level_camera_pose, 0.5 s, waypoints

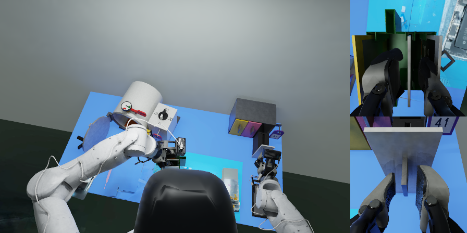R 424 1052 382, 18 37 91, 98 0 -19, 24. L -10 998 334, 50 86 -1, -1 0 -100, 17. Camera 1167, 1 87 48, 100 -1 0
R606763346518537591598500481024 L498749334550586499499500400017

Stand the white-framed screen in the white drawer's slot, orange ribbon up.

L497750334550586499498500400000
